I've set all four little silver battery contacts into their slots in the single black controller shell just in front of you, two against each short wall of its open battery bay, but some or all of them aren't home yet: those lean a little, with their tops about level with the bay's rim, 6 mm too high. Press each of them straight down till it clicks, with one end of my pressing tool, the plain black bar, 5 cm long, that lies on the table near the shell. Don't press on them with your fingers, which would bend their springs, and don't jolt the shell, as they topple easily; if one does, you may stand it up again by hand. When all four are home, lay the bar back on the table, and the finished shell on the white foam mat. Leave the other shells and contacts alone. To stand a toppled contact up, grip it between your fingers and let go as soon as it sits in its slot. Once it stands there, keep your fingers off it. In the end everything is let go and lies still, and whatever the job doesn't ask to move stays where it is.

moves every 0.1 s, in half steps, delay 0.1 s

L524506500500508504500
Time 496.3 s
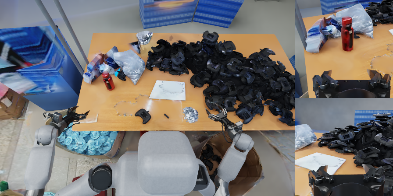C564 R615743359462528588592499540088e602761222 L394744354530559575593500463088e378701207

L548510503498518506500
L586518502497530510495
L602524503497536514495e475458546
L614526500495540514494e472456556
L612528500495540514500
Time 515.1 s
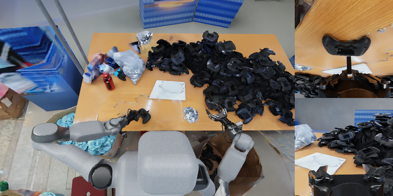C564 R615743359462528588592499540088e602761222 L499769359564552556429513569011e377685290

L545468511438488478490
L545472513437484483490
L547472515439482488490
L545478515437478492490
L547484515438474498490
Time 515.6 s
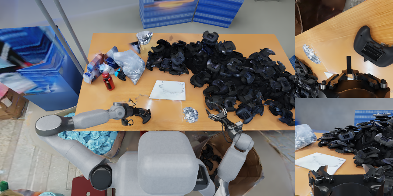C564 R615743359462528588592499540088e602761222 L510765358567568528426558535011e384679300

L547488515440472502490
L551494512442470506490
L549502515443466510490
L551508514445462514490
L551514516445460516490
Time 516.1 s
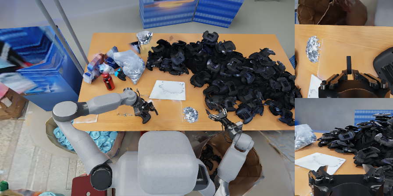C564 R615743359462528588592499540088e602761222 L522766359559581502422558476011e402675317

L553522512447458520490
L553530512451454522490
L557534510454452523490
L557540508454452525490
L549542509463460521490
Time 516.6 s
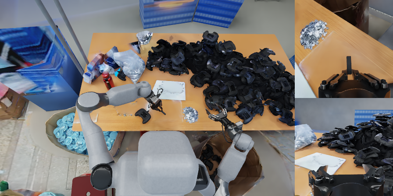C564 R615743359462528588592499540088e602761222 L535774360545588483435519426011e425677330

L539542511473468516490
L519538509487482509490
L506534506496494502490
L498524504
L500516502
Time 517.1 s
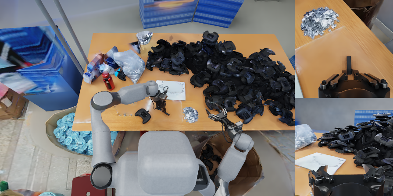C564 R615743359462528588592499540088e602761222 L541784360540588476449500414011e438684334

L502504502502500500518
L500502504502500500518e496512500
L500500502502500500515e496510500
L500498500500500500505
hold
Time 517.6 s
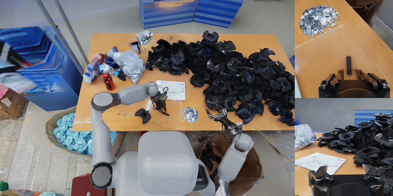C564 R615743359462528588592499540088e602761222 L541785360540588476449500414027e438686335

L500496504
hold
hold
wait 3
R490504501498500498500 L500476500
R480506501496498498500 L500450500
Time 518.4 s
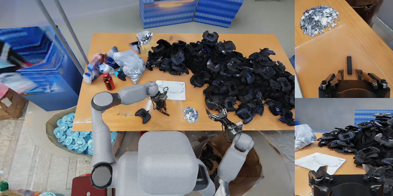C564 R615744359462528588592499540088e602760222 L541784361540589477449500414027e437685334

R458512503492496495500 L496416500500498500510
R446518506489494493500e523476482 L488398499500498500510
R418520508485490491500e533468482 L451416489502500498510
R402532507481490487500 L416446480502500498505e409476468
R388528506481488487500 L394474472e397488461
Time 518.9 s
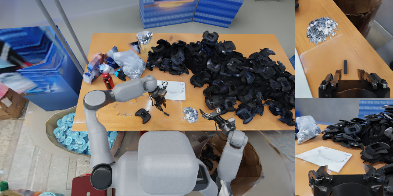C564 R603748361461539584590498543088e608754220 L534766359540589477450501414038e429676331

R388526506481488487500 L395482467
R390536500479488485500 L393488466
R389540496479488487500 L391490468
R389538494481488487500 L391490468
R391536494481490487500e579372591 L391490468
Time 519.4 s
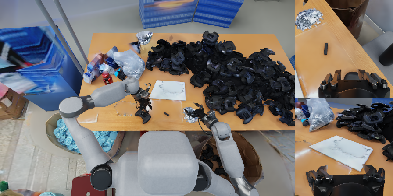C564 R576754363460555573586496550088e630726224 L507761353540589477450501414040e405673318

R391534490481490487500e566372614 L391490468
R393532488481488487500 L393490468
R395528486483488487500 L394490470
R403528485483490485500 L394490470
R402538477481490483500e426300694 L392490470e446492420
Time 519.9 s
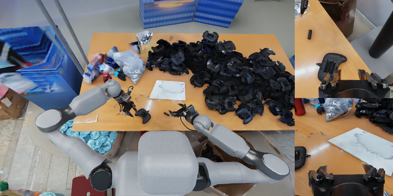C564 R550760362460569561582497557088e642684257 L480758345540589477449501414040e387672300

R394538472481488485500 L394490470e452492419
R396534471481490487500 L392488472
R398528475481488487500 L392488472
R400528475481488489500 L394490472
R404526475483490487500 L396490473
